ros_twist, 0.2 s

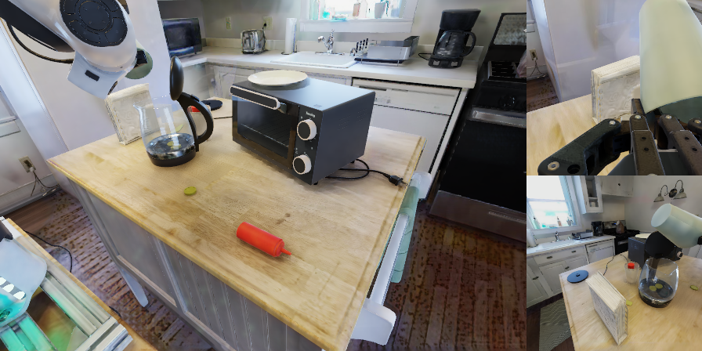R 406 97 286, 49 81 -32, 86 -51 3, 9. Camera 33 -565 399, 69 47 -55, 54 -84 -4

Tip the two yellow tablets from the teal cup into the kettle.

twist: {linear: {x: -0.094, y: -0.062, z: 0.056}, angular: {x: -0.42, y: 0.05, z: 0.09}}
gripper: {position: 0.000}
